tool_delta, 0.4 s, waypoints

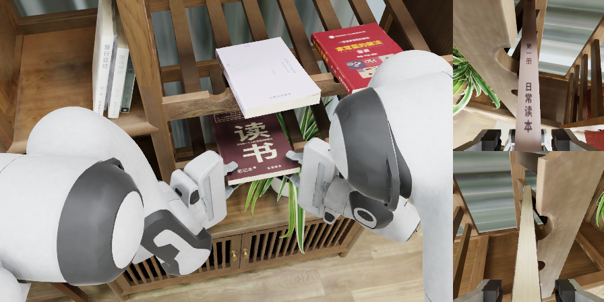R 146 806 497, -77 17 61, 4 98 -21, 43. L 14 806 469, 76 11 64, -4 -98 21, 42. Camera 449, 0 83 55, 100 0 0

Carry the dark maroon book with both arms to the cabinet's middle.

R500500481500500500525 L499500481500500500526
